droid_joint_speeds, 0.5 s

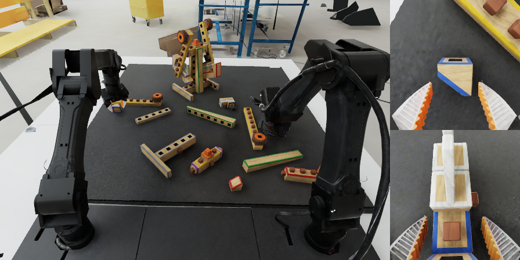R joints 11 117 51 13 28 31, 436 -309 24, 59 -40 -70, -57 -83 0, 56. L joints 7 151 132 -59 -8 -32, 552 358 40, 20 15 -97, 61 -79 0, 47. Camera -218 11 557, 77 0 -64, 1 -100 1

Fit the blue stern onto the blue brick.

[0.00, 0.00, 0.01, 0.00, 0.00, -0.01, 0.38, 0.00, 0.00, 0.00, 0.00, 0.00, 0.00, 0.49]
